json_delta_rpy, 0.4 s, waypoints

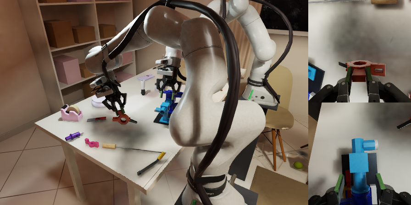R 375 92 148, -9 39 -92, 97 22 0, 57. L 539 297 102, -42 4 -91, 77 54 -34, 24. Camera -104 936 642, 49 -73 -48, -83 -55 -1

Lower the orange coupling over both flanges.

{"right": {"position": {"x": 2.8, "y": -0.6, "z": 6.0}, "rotation": {"roll": -0.3, "pitch": 2.0, "yaw": -2.8}, "grip": 0.19}, "left": {"position": {"x": -4.4, "y": -0.5, "z": 10.0}, "rotation": {"roll": -0.3, "pitch": -1.7, "yaw": -3.5}, "grip": 0.00}}
